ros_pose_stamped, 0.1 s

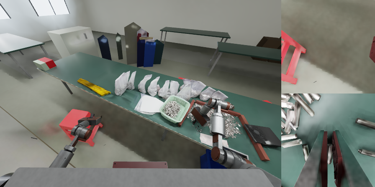R 506 -501 12, 1 -1 -100, -96 -29 0, 4. L 560 425 13, 74 1 -67, 2 -100 1, 84. Base. Camera 63 -1 816, 72 0 -69, 0 -100 0
right_pose: {position: {x: 0.5056, y: -0.5013, z: 0.0122}, orientation: {x: 0.804, y: -0.594, z: 0.004, w: 0.001}}
right_gripper: {position: 0.0040}
left_pose: {position: {x: 0.5602, y: 0.4250, z: 0.0127}, orientation: {x: 0.913, y: 0.013, z: 0.407, w: 0.001}}
left_gripper: {position: 0.0840}
base: {forward: 0.0000, left: 0.0000, turn_left: 0.000}

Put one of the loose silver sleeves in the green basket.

right_gripper: {position: 0.0000}
left_pose: {position: {x: 0.5602, y: 0.4252, z: 0.0128}, orientation: {x: 0.914, y: 0.013, z: 0.407, w: 0.000}}
